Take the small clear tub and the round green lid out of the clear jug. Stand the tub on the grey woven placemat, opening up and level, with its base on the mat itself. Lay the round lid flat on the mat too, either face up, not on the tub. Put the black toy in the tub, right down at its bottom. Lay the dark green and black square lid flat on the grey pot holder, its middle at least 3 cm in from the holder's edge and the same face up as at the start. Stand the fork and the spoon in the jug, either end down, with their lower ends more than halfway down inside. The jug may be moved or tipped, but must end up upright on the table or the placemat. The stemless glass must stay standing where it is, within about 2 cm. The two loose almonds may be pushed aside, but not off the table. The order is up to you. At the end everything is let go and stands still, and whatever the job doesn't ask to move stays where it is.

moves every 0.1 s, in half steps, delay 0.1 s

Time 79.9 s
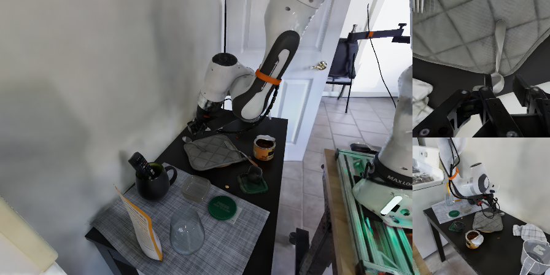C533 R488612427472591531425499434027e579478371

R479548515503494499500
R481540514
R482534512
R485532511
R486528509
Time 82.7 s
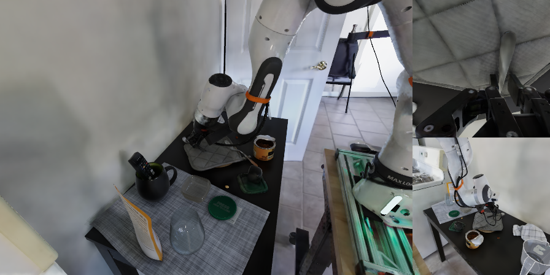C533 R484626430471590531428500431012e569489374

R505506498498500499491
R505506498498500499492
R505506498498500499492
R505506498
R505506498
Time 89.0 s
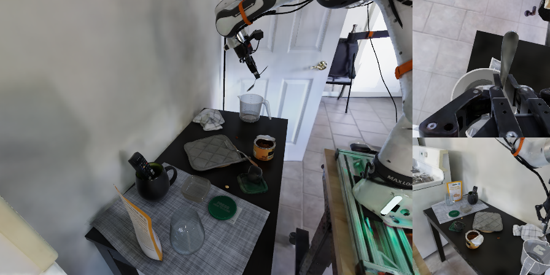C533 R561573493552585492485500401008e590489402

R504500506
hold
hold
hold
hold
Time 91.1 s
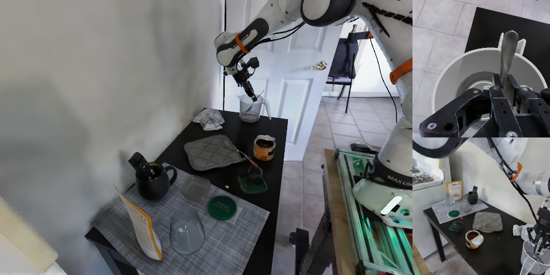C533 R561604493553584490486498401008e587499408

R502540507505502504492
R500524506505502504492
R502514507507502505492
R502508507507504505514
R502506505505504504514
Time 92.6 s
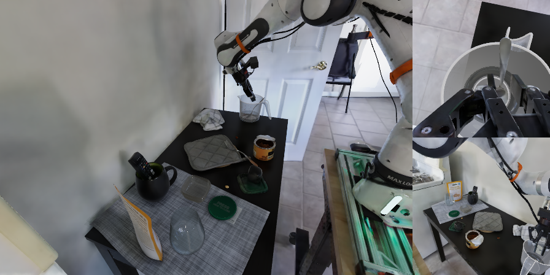C533 R559600496550586494484502401022e588498407

R496406483499498536500
R499422480498498542500
R502450479498498533500
R501474477496496522500
R496492477495496513500
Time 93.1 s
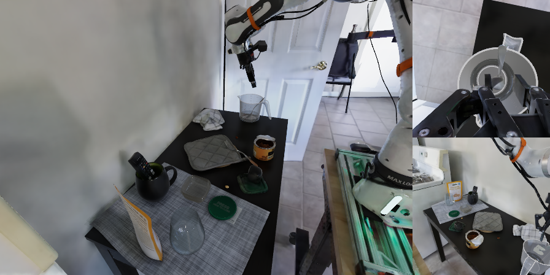C533 R559584497535594497483503402028e595486402

R489504479494494509500
R487506484493496506500
R490502487494496504500
R492498493496496505500
R497496497
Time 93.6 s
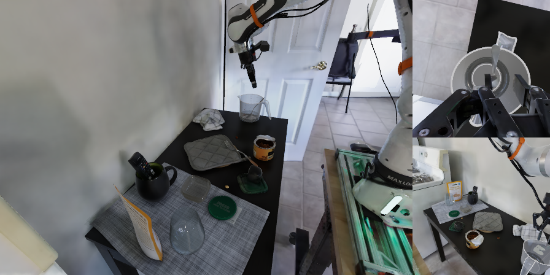C533 R558585495532595496484501401028e597484400

R498496499
hold
hold
hold
hold
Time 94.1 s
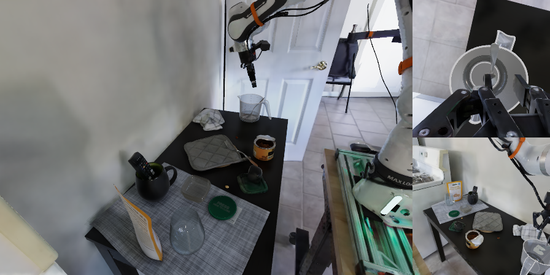C533 R558584495530595495485500401028e597483400

hold
R494504493500502500500e498500499
R478512474502508501500e495496491
R454526443501516503500e490490481
R430538406502526505500e485482468
R410550368502534505500e479476455
R403556337501540503500e479470444
R406560312502546501500e481464434
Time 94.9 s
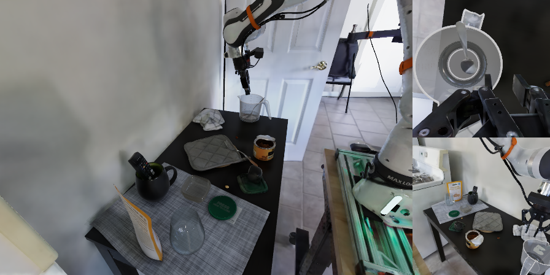C533 R547591481526596491474498403028e595482397

R419560296502552501500e487462430
R435558289501554498500e493460426
R456554289502556494500e499460426
R474548300501554492500e504462431
R490540318503552493500e506464436
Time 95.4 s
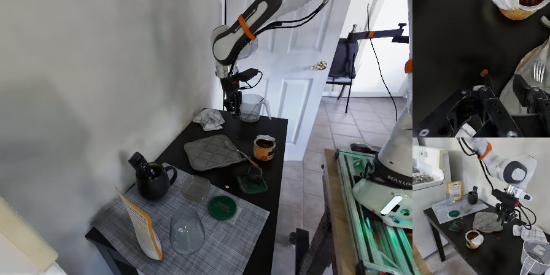C533 R530603443522596482447496415028e592477386

R501532345503546493500e509470444
R509522379503538493500e512474453
R510512420503528493500e511482468
R508502458504518495500e508488480
R504498484503512497500
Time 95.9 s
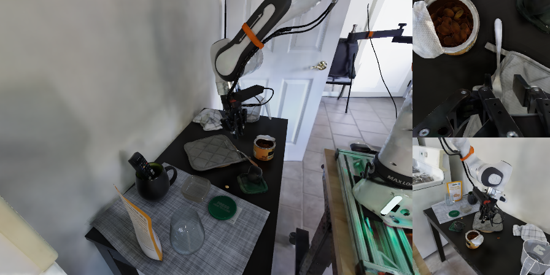C533 R530610417521595476429498430028e592473378

R499496497503508499500
R496496500503506499500
R496496500
R496496500
R497496501
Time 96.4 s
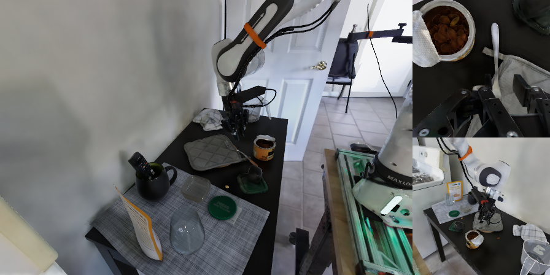C533 R530610416521595476427499432028e593472377

R497498501
hold
hold
hold
hold
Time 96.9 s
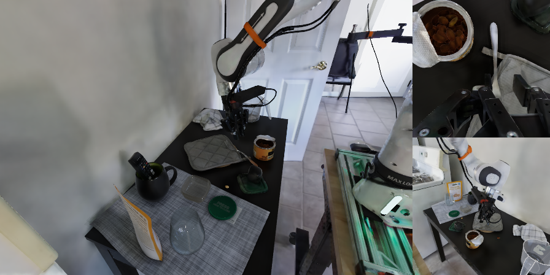C533 R530609416521595477426500433028e593472377

hold
R503528497
R505550493
R508566490
R506560490
R505558493
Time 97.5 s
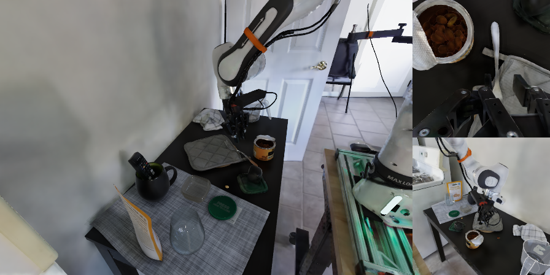C533 R531614415521595477426500433028e592473377

R501550498
R498546499
R498542499
R498538499
R498536499
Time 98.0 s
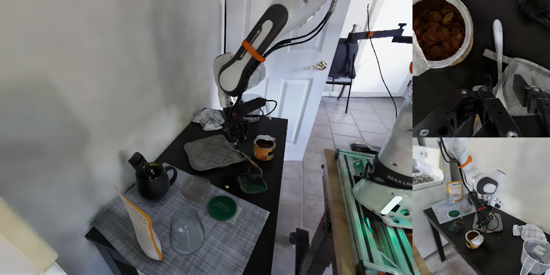C533 R531621414521595477426500433028e589475380

R498534499
R498534499
R500532500
R500526500
R498520499
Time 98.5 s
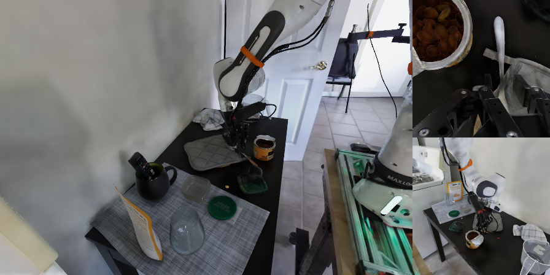C533 R531624414521595477426500433028e587477381

R498514499
R497512501
R497512501
R497512501
R497512501
R497508501
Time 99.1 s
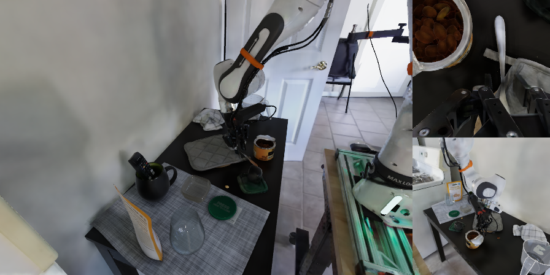C533 R532626414521595477425500433028e586477381

R497506501
R497502503
R497498503
R497498501
hold
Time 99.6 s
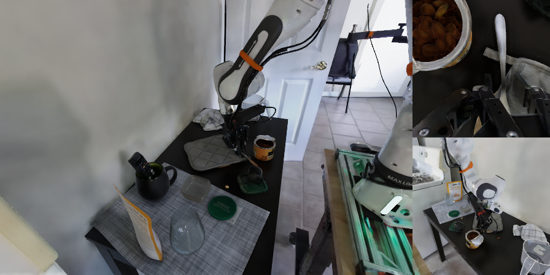C533 R531627414521595477425500433028e586478382

hold
hold
hold
R503498499500498500472
R503498499500498500472
R503498499500498500475
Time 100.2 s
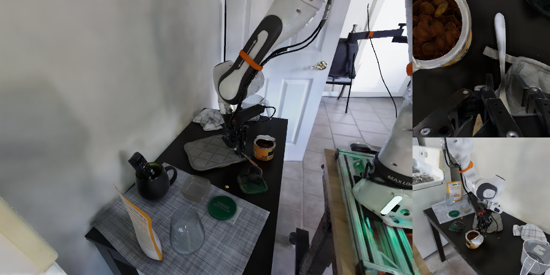C533 R531627414521595477426500433020e586478382

R503498499500498500485
R503498499500498500492
R503498499500500500492
R503498499500500500492
R503498499
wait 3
R503460499
R503420499
R503380499
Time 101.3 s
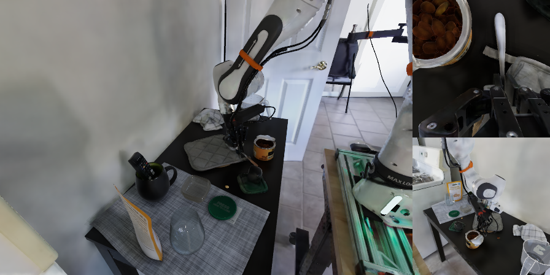C533 R531626414521595477426500432007e587477381

R503354499
R505384498
R505426498
R508468497
R509494493
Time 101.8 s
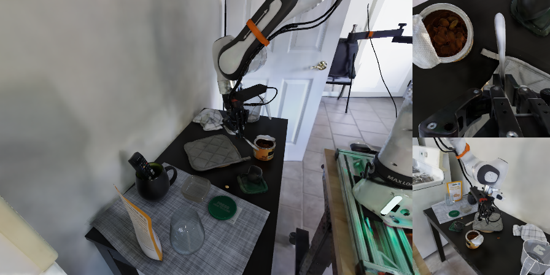C533 R530607415520596478427500432007e595470375

R509502493
R506500496
R503498499
hold
hold
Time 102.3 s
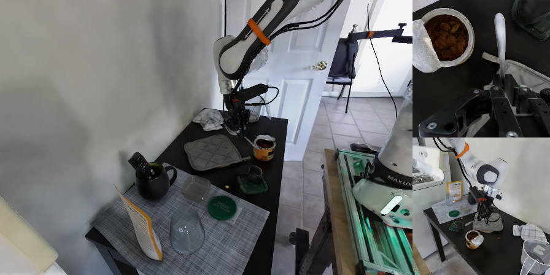C533 R531607414521595477427500432007e595470374

hold
R498496499
R498496499
R497496501
R497496501
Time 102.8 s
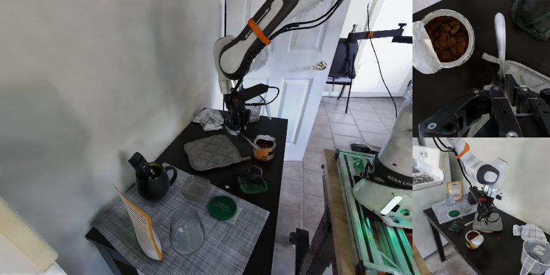C533 R532607414521595477426500433007e595470374

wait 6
R499500502e499500502
R499498508499498504492e501502503
R496494520497496507492e502502505
R494490532496492511492e504502510
R491484546493486517493e507502514
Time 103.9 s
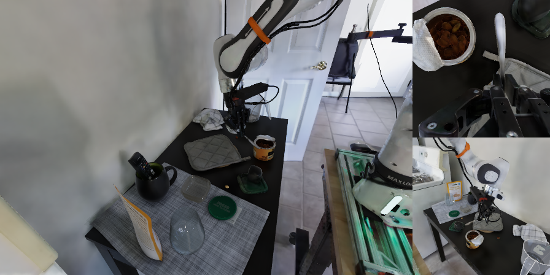C533 R531606416520595477426499432007e596470375

R489480560491482522492e509502516
R489476571492480527493e510502519
R489472582493478529492e513502520
R491470593496474533493e515504523
R496466604499472536492e516504524
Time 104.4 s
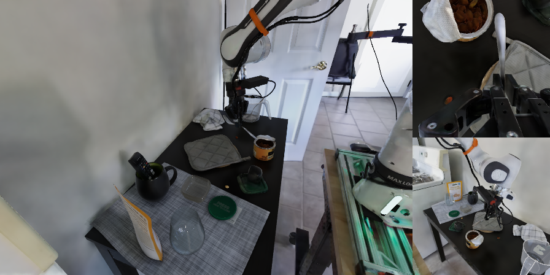C533 R530601427509596475434487426007e598470377

R499464611500470539493e516504526
R502460619504470540492e518504526
R508458626508468540493e518504526
R513456630512468541493e519506527
R518456634516466541493e519506527
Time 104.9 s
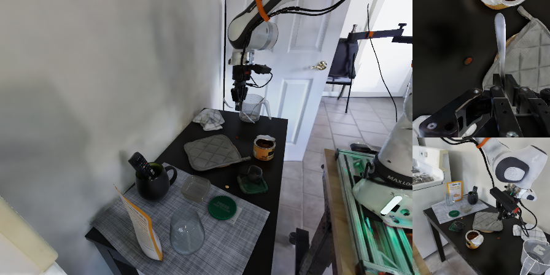C533 R532592448492597476452475416007e602470381

R524454634521466540493e519506527
R530454637524468537493e519506527
R535454634527468534493e519508527
R540456632531470531493e520508525
R542458626531472530493e518508524
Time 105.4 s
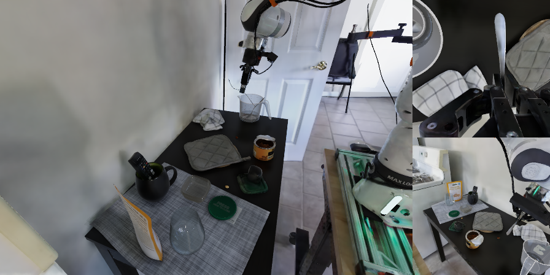C533 R539581471473595483474476406007e607470385

R543462620532474528493e516508524
R544464612532476523493e515508523
R541470602531478519493e513508522
R537476592528480515493e511508521
R531482579525484512493e507510520
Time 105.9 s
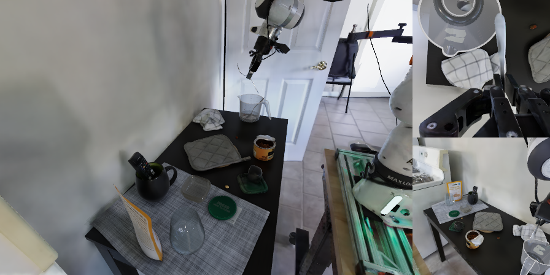C533 R549571489461592493491489401007e612470387

R523490567522486511493e503510519
R512500552517490507493e500510517
R504508538513494505493e496510516
R499514530509496504493
R496516526507498503493
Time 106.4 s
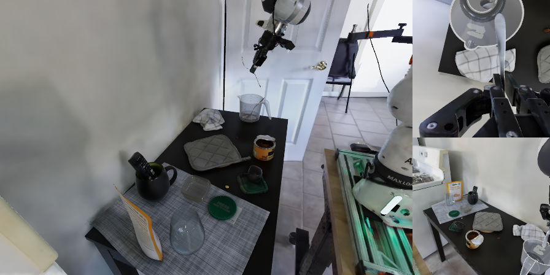C533 R553567495457590498497497400007e614470388

R499516525508498501493
R499516525508500501493
R498516521506500500493
R499512514
R497506507
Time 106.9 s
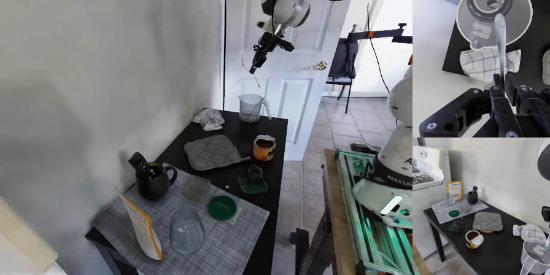C533 R553569498456590500498499400007e613471389

R497500503
R498496499
R499496497
R501496496
R501498496
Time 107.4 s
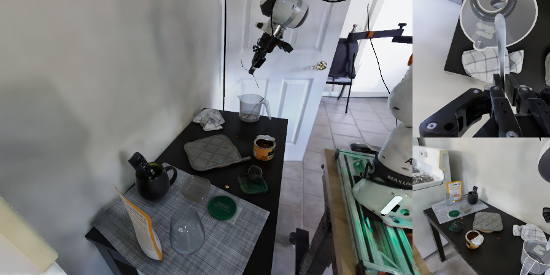C533 R552569499457590501498500400007e612471390

R501498496
R501498496
R501498496
R501498496
R501498496
R501528496
R501558498
R500586500
R499580502
R497588501
R497592503
R495598502
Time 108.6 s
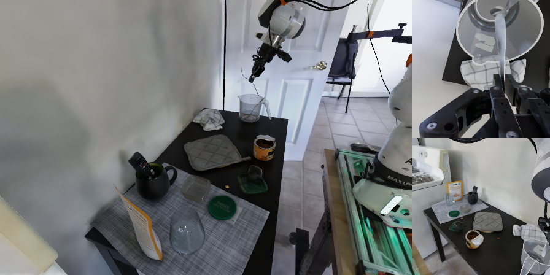C533 R553581499457590501497499400007e611474393

R496580500
R496582500
R495586502
R495596502
R496578500
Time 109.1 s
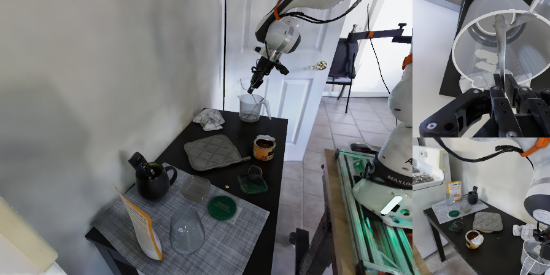C533 R553596499457590501497500400007e609478399

R496576500
R495572502
R495560502
R497550503
R496532505
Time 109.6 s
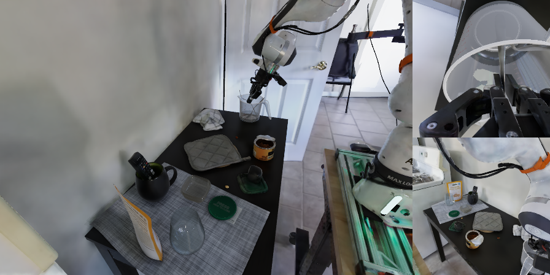C533 R553608498458591501497499400007e607483404

R495516507
R495506507500498504515
R494502509500498504515
R495504507500498504514
R496506505501498503505
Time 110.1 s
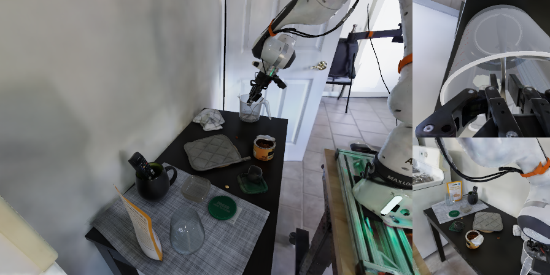C533 R553611498457590501497500400019e607484405

R497506503
R497506503
R506474502
R516444502
R518402498
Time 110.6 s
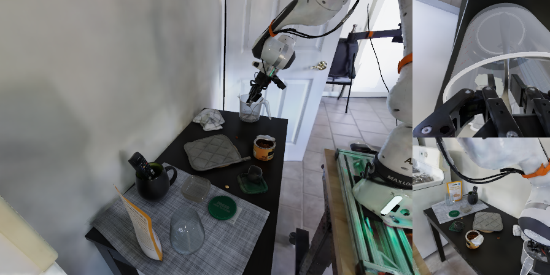C533 R552611500456590501498500400021e608484405

R516368491498500495500
R516350482495500481540
R518344477494500465540
R515388474494502467540
R511434472494502476540
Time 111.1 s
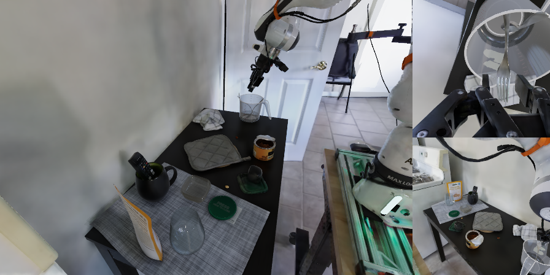C533 R553590502461592502499502400038e609478399

R517476474495504485531
R523500479494504489522
R526504482493504491513
R523504481493502491500
R515500484497502492500
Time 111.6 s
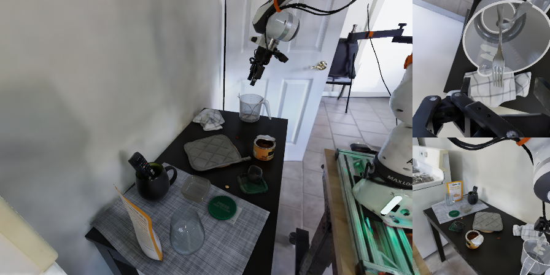C533 R554584501467594502499501400073e609475395

R507498488
R502494490
R501494492
R502492494
R503494497
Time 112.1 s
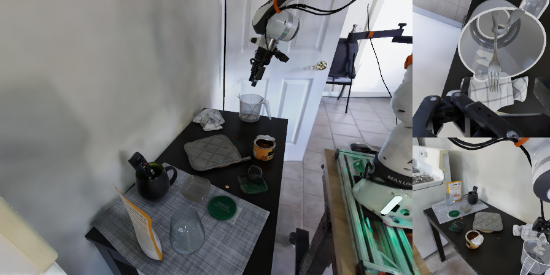C533 R555584499470595501498500400073e608475394

R503498499
hold
hold
hold
hold
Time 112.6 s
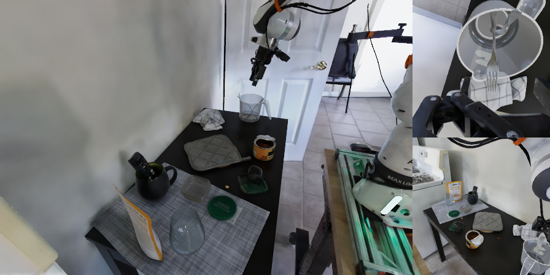C533 R555584499470595501498500400073e608474393

hold
R490502492e498500499
R465508463498500499500e494492487
R431516414495500496500e490482466
R395524357494502493500e485470440
R374530302496502490500e486458415
R370534251498502488500e493450392
R417522308502502490500e503458411
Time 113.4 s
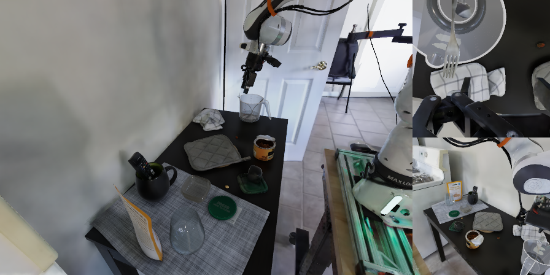C533 R539589478473596495499494400073e606472387

R438524286504502489500e514456400
R462530264507502488500e528456391
R477540220509502488500e540456376
R491528284509502493500e537466401
R516528280511500494500e552468400
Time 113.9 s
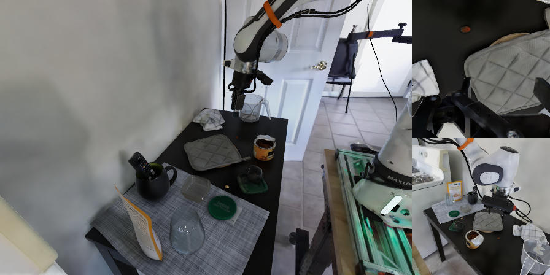C533 R525596433482598494500494400073e606465370

R546528292515500495500e564472403
R567536288517500494500e572476399
R581538295519498497500e577482403
R587530330518498498500e579486415
R578520378516498502500e574492432
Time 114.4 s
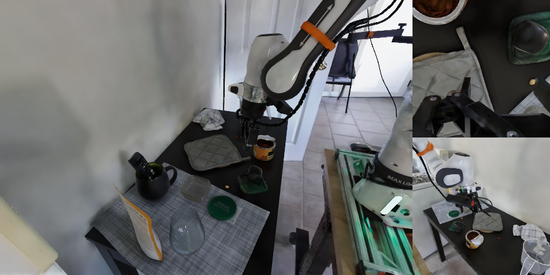C533 R532605391489599499502500400073e614461355

R556506430513500505500e558496452
R530496469509502506500e540498470
R507492492506502507500
R493490502504502506500
R488492504502502505500
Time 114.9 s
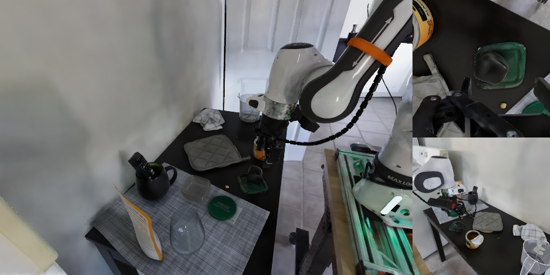C533 R543608379490599505503505400073e622460347

R486494503
R487494501
R488496502
R491496501
R494498500
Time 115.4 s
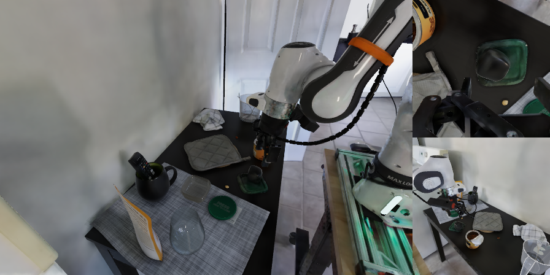C533 R542607379488599505502506400073e623460347

R496500499
hold
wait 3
R495508502497516501500
R494516504497532503500
R491524507495544502500
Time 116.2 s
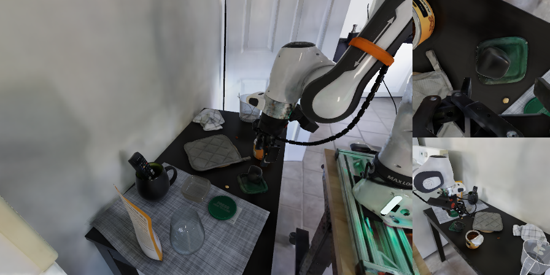C533 R541607379487599506499506400073e622460347

R492534510493550502500
R493538512491552501500
R490540513491552501500
R489548511493540502500
R491554507494526500500
